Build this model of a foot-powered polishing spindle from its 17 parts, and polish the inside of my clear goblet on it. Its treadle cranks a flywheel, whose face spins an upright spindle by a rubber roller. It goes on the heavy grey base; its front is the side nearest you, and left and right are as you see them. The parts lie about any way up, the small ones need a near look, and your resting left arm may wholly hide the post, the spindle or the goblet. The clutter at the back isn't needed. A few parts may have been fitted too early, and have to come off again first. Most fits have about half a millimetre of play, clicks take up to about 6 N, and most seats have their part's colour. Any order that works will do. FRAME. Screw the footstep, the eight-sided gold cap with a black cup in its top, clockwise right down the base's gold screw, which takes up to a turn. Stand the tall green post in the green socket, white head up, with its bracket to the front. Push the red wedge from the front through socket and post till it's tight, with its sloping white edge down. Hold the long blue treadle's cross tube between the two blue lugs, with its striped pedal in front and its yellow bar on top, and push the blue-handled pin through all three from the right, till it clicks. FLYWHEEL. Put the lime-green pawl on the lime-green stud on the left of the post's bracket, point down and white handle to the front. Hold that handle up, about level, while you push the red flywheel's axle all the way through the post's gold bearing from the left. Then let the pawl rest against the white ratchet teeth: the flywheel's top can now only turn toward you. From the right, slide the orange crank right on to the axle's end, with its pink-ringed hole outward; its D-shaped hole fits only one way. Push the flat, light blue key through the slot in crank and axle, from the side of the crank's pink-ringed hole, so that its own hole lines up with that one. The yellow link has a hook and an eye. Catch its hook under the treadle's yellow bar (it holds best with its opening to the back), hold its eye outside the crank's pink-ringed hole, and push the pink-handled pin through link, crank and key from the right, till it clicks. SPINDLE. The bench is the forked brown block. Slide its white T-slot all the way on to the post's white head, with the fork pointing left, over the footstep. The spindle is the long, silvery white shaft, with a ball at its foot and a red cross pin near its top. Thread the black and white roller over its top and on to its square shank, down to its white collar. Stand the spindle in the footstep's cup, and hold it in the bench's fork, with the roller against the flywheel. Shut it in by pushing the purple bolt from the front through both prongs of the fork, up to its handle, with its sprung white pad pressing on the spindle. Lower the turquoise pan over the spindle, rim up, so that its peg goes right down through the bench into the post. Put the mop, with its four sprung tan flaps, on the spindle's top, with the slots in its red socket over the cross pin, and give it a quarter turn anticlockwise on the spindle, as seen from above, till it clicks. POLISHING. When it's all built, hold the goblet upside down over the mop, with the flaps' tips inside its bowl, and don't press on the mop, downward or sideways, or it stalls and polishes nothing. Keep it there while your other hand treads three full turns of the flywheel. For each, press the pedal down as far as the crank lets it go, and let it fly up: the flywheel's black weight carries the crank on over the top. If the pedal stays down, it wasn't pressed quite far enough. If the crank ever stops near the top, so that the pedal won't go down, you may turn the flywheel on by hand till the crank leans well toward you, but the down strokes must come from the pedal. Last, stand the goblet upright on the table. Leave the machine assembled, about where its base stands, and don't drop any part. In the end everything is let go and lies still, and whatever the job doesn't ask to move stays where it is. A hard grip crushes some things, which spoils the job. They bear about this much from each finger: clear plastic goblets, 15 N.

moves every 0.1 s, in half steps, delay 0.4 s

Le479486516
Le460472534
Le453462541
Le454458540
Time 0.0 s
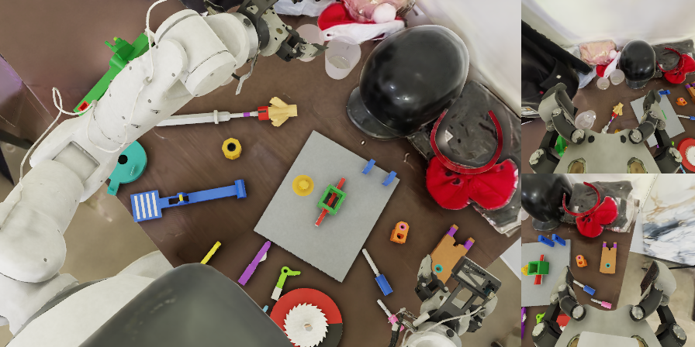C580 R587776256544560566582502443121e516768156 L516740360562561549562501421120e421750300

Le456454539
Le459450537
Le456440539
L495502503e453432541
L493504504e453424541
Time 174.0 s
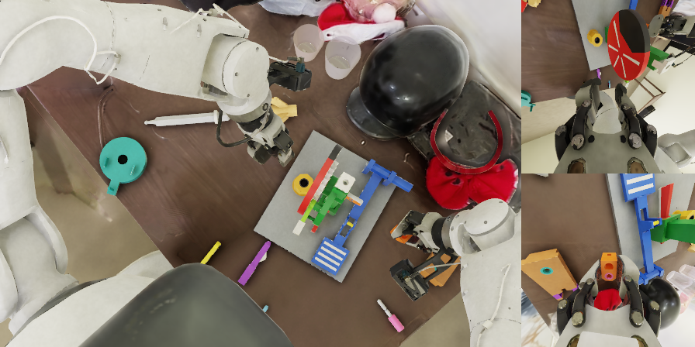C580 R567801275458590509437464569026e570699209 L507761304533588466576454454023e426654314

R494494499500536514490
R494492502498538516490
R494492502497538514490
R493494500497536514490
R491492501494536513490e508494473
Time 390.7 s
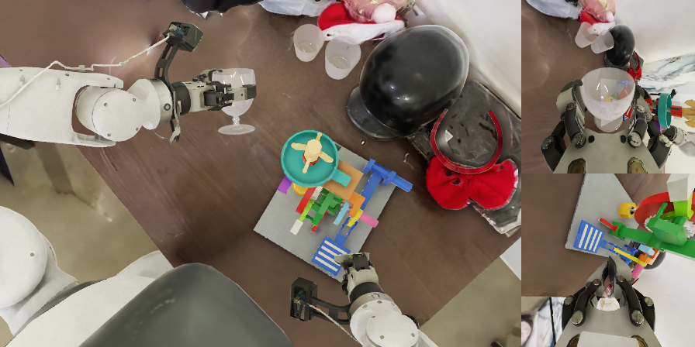C580 R537785264488580559502441581000e577679178 L490763337579552533561428466078e370694308

L514448486466498499500
L516446487466498496500
L516448487465498497500
L514450488465498497500
L516450487465498497500
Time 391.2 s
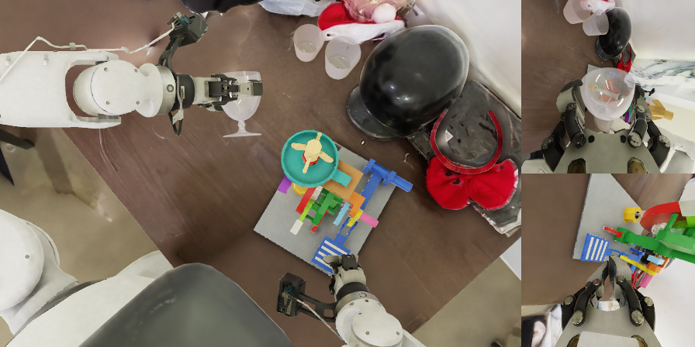C580 R534788264488581558507443582000e578683182 L493754332579559518561422489078e369692306

L516454487465498497500
L518454488463498495500
L517454486463498495500
L517456486465498494500
L517456486465498494500
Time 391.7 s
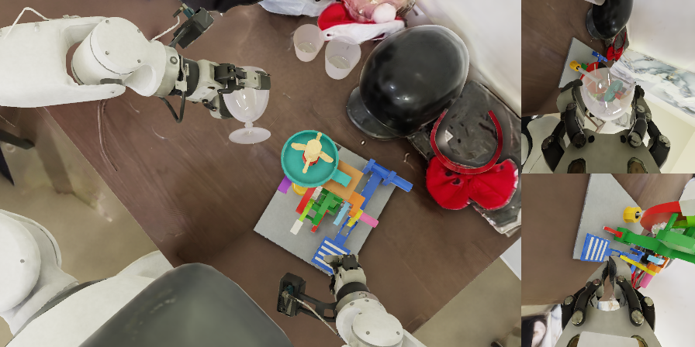C580 R534788264488581558507443582000e578683182 L496743327579561498560422519078e370692308

L517460486463498495500
L517460486462498494500
L519462485462498494500
L519464485464498493500
L519466482464498493500
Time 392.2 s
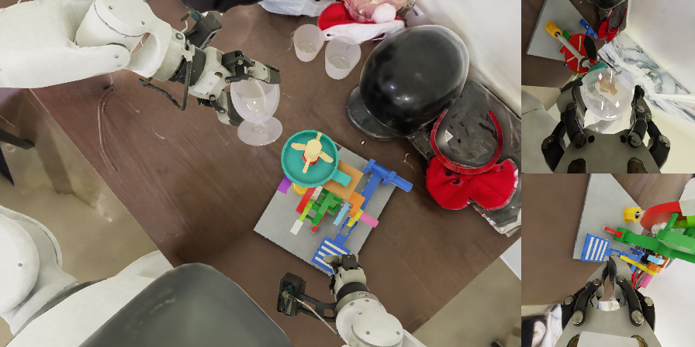C580 R534788264488581558507443582000e578683182 L500733322582554479557432546078e373691310

L519470482463496495500
L521474481463496495500
L522478478462496494500
L524480479462494494500
L527482475464494493500
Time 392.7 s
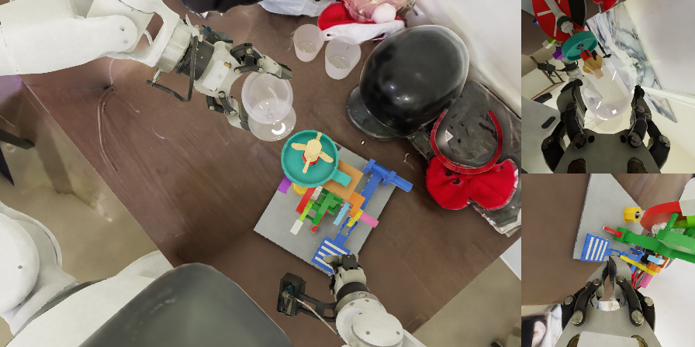C580 R534788264488581558507443582000e578683182 L505722317585538464552449568078e377691313

L529486471464494493500
L533492466462494494500
L534498465465494494500
L521502474479498497500e517494511
L517508479486498500500e517492511
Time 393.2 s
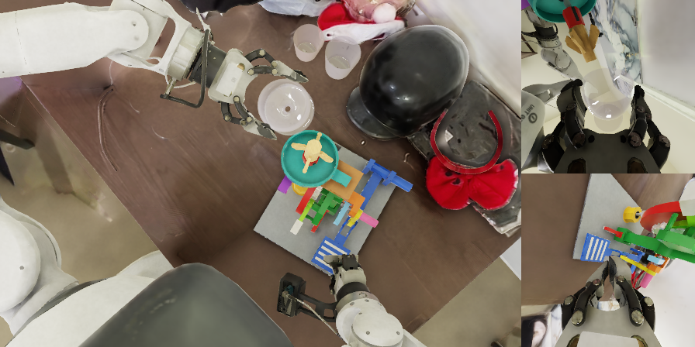C580 R534788264488581558507443582000e578683182 L512716311589518459545472585078e380691315

L521504484487496499500
L520506480489498498500
L516506485492498498500
L513506487492500498500
L509506489493500500500
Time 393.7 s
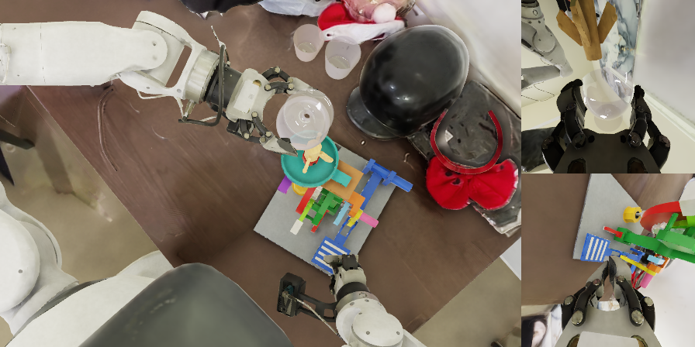C580 R534788264488581558507443582000e578683182 L518715305592506460540491591078e384691318

L511506491493498500500
L511506491493498500500
L509506489493500500500
L506504494
L503502498
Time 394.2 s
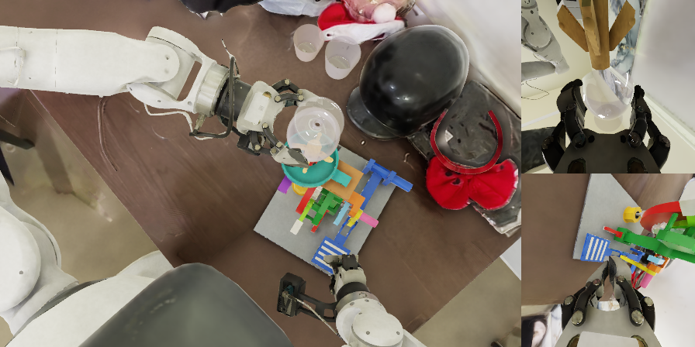C580 R534788264488581558507443582000e578683182 L522716302592502461539497592078e387692320

hold
hold
hold
hold
L500524500
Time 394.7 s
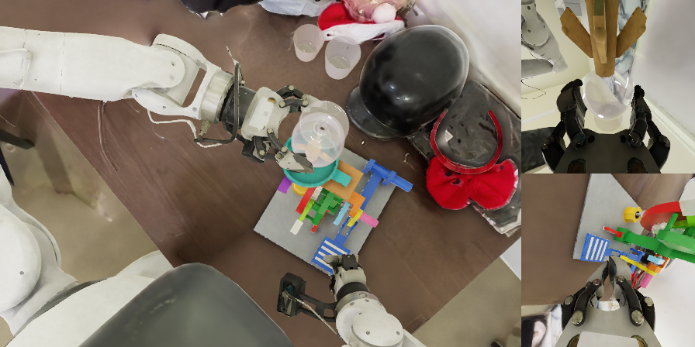C580 R534788264488581558507443582000e578683182 L524717300592500462538500592078e389693320

L497546499501498497500
L496558498
L496552498499500498500
L497538499
L498532501
L500526500
L500524500
L499520498
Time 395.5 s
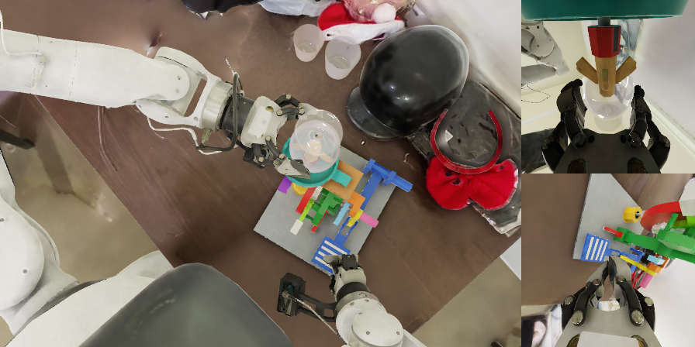C580 R534788264488581558507443582000e578683182 L523726300593498462538499593078e392695321

L500516500
L502516499
L500516500
L499516498
L500512500
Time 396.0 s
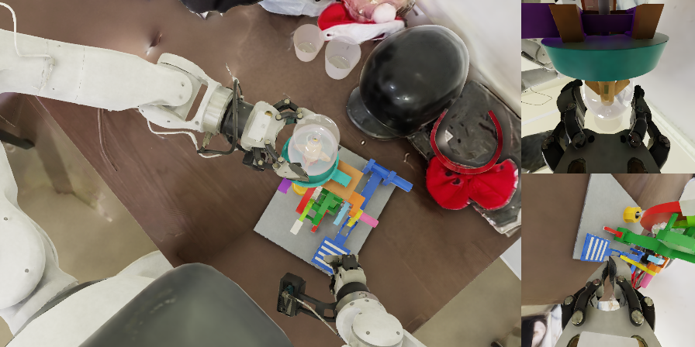C580 R534788264488581558507443582000e578683182 L523732300593498462538499593078e393697322

L500506500
hold
hold
hold
R498522497
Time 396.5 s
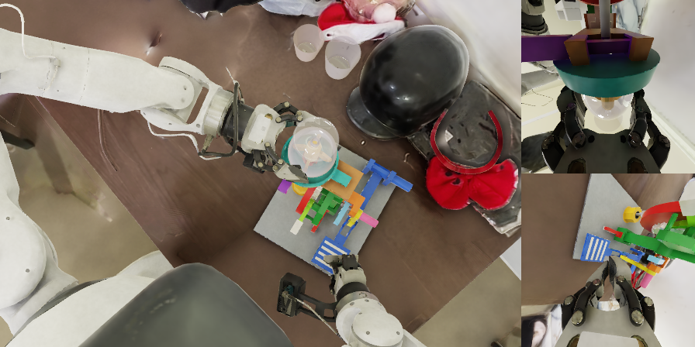C580 R534788264488581558507443582000e578683182 L523735299593498462538499593078e395698323

R496546493
R495552489
R495546489
R498542494
R499542496
R501542497
R499542498
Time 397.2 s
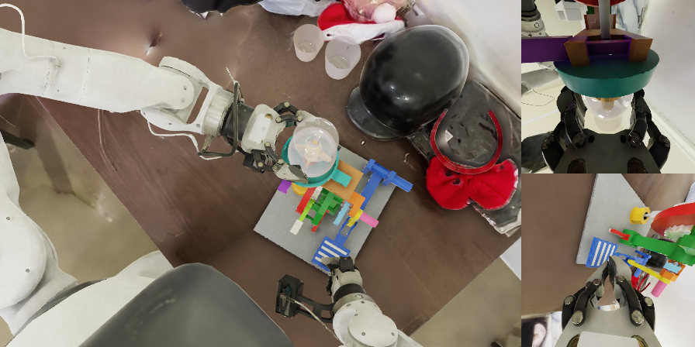C580 R533795263488581558507443582000e578687186 L523735299593498462538499593078e395698323

R501544497
R501542497
R501418497
R503294493
R502330513509500499500
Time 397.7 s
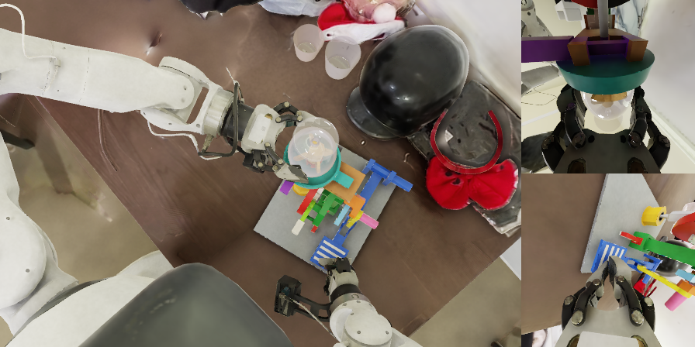C580 R533805263488580558507442581000e578692188 L523735299593498462538499593078e395698323

R504432517511500498500
hold
hold
hold
hold
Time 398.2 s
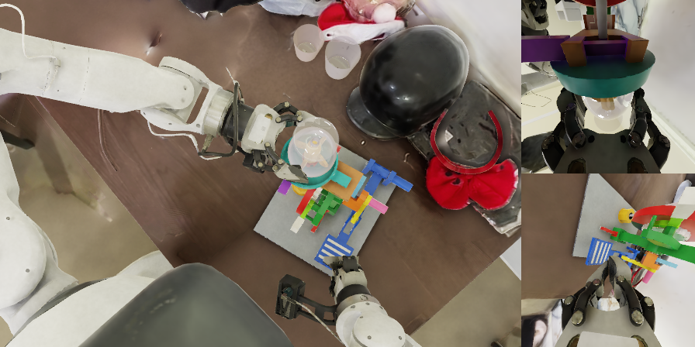C580 R533782263488580558508442581000e577679179 L523735299593498462538499593078e395698323

hold
hold
R501522502
R501544502
R500550500
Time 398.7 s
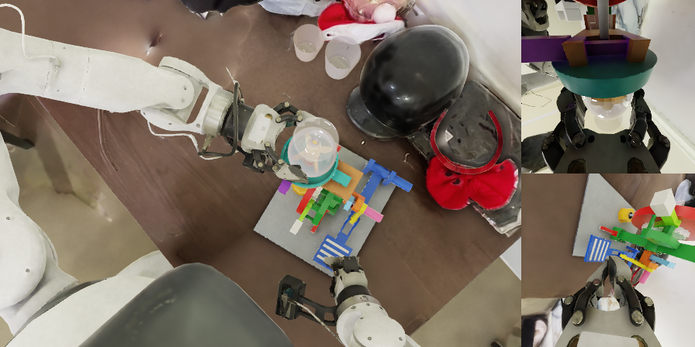C580 R533781263488580558508442581000e577679179 L523735299593498462538499593078e395698323

R499544498
R500550500
R499560498
R497566495
R497568492
R499570491
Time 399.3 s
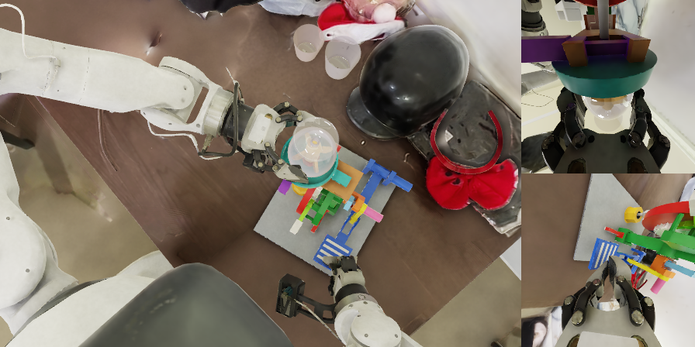C580 R533790264488580559508442581000e578684184 L523735299593498462538499593078e395698323

R497568492
R496434491
R496300491
R500330514506498498500
R505432518509498496500
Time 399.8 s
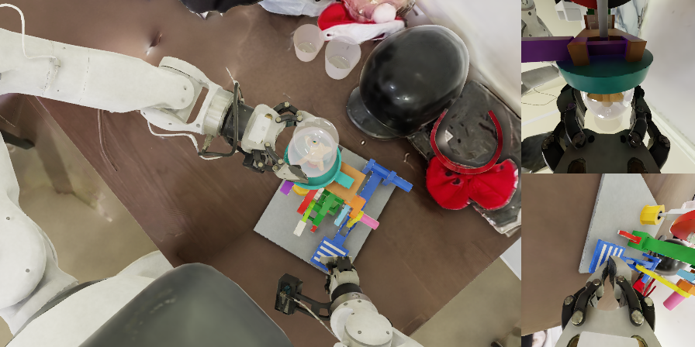C580 R533805264488580559508441581000e578691189 L523735299593498462538499593078e395698323

R503496501e502504492
hold
hold
hold
hold
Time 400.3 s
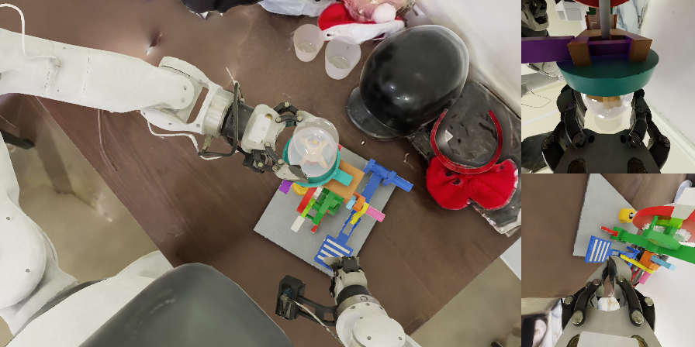C580 R533782263488581558507443582000e577678179 L523735299593498462538499593078e395698323

R498522501
R499544503
R503550501
R502544499
R502548499
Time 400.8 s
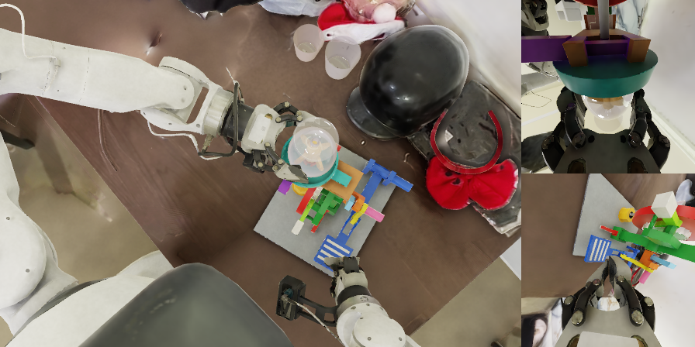C580 R533782263488580558507442581000e577679179 L523735299593498462538499593078e395698323

R502560496
R501566494
R501568490
R502570489
R501568490
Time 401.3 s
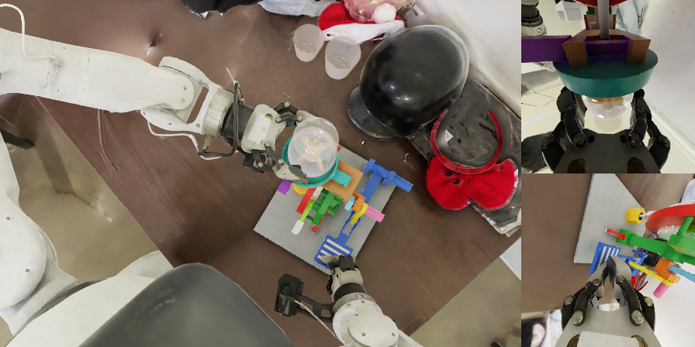C580 R533793264488580559507441581000e578686185 L523735299593498462538499593078e395698323

R501434490
R499302488
R504330514506500498500
R508432519508500497500
R504496499
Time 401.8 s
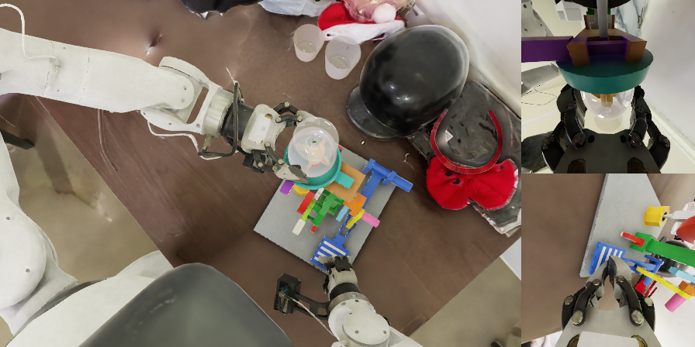C580 R533805263488581558507443582000e577694190 L523735299593498462538499593078e395698323

hold
hold
hold
hold
hold
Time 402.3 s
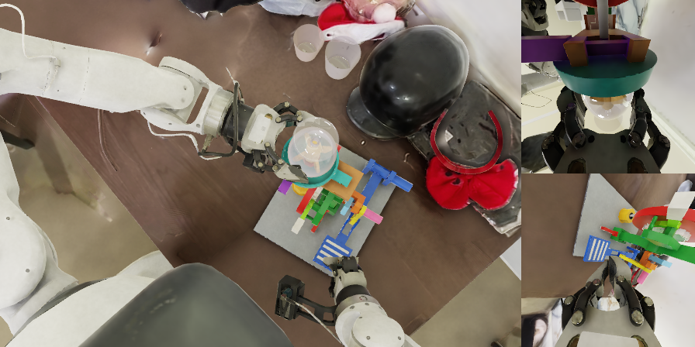C580 R533782263488581558507443582000e577678179 L523735299593498462538499593078e395698323

R501522502
R501544502
R502552499
R501544497
R499550498
